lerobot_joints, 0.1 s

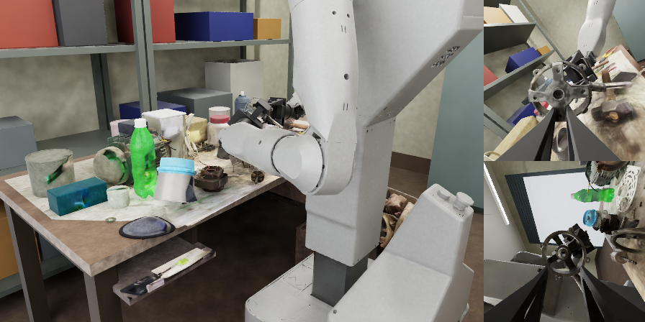R joints -43 -56 90 89 -107 -42 64, 395 -107 181, -16 97 18, -5 17 -98, 45. L joints -22 18 -18 -109 -23 -35 26, 372 -16 176, 45 -89 10, -67 -40 -63, 15. Camera -489 942 463, 65 -69 -32, -73 -69 0
{"right_j1.pos": -43.0, "right_j2.pos": -56.5, "right_j3.pos": 90.1, "right_j4.pos": 89.4, "right_j5.pos": -107.3, "right_j6.pos": -42.1, "right_j7.pos": 64.4, "right_grip.pos": 50, "left_j1.pos": -22.4, "left_j2.pos": 18.4, "left_j3.pos": -18.3, "left_j4.pos": -108.7, "left_j5.pos": -23.0, "left_j6.pos": -34.9, "left_j7.pos": 25.7, "left_grip.pos": 16}

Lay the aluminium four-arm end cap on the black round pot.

{"right_j1.pos": -43.2, "right_j2.pos": -56.3, "right_j3.pos": 89.8, "right_j4.pos": 91.2, "right_j5.pos": -108.7, "right_j6.pos": -41.5, "right_j7.pos": 61.1, "right_grip.pos": 51, "left_j1.pos": -22.4, "left_j2.pos": 18.4, "left_j3.pos": -18.3, "left_j4.pos": -108.7, "left_j5.pos": -23.0, "left_j6.pos": -34.9, "left_j7.pos": 25.7, "left_grip.pos": 0}
